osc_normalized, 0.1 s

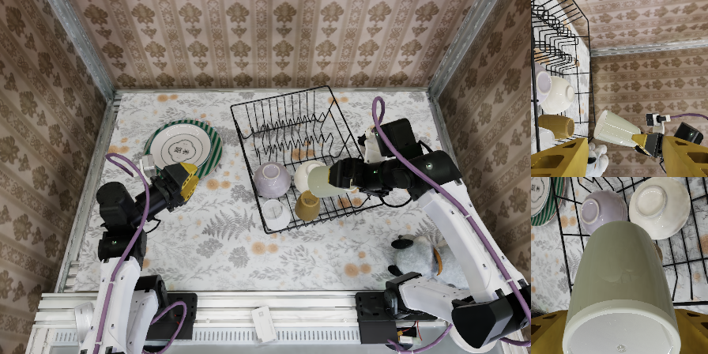R 238 -159 258, 34 46 -82, 5 -88 -47, 65. L 249 194 271, 66 -75 -5, -2 -9 100, 43. Camera -164 24 992, 49 0 -87, 0 -100 0

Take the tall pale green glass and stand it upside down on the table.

[-0.023, 0.048, 0.013, 0.152, 0.009, 0.021, 0.49, -0.065, -0.096, 0.065, -0.036, -0.033, -0.107, 0.04]
